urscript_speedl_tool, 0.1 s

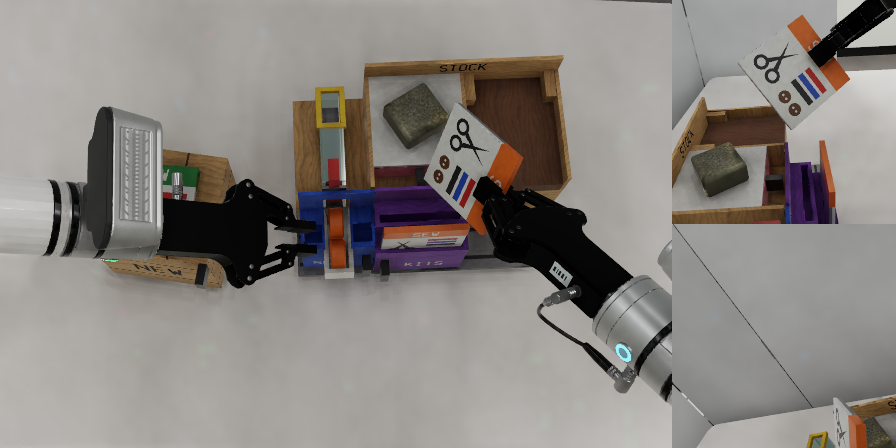R 126 673 224, -56 37 74, 79 52 34, 6. L -31 748 205, 85 52 7, 3 7 -100, 14. Camera 905, 0 96 28, 100 0 0

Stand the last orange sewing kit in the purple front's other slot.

speedl(in_tool([-0.008, -0.026, 0.022, 0.03, -0.51, -0.53]), a=5) # right
rq_move(255) # right
speedl(in_tool([0.000, 0.000, 0.000, 0.00, 0.00, 0.00]), a=5) # left
rq_move(201) # left
